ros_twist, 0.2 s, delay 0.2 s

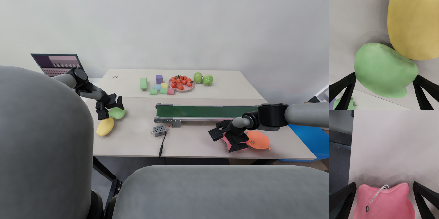R 331 -223 28, -1 5 -100, 97 25 0, 88. L 517 335 41, 18 -21 -96, -15 96 -24, 89. Base. Camera 64 59 515, 70 0 -72, 0 -100 0

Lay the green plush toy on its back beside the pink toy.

right_twist: {linear: {x: 0.012, y: 0.030, z: 0.152}, angular: {x: 0.16, y: 0.06, z: -0.13}}
right_gripper: {position: 0.090}
left_twist: {linear: {x: -0.005, y: -0.021, z: -0.041}, angular: {x: 0.31, y: 0.06, z: 0.00}}
left_gripper: {position: 0.090}
cmd_vel: {linear: {x: 0.000, y: 0.000}, angular: {z: 0.00}}
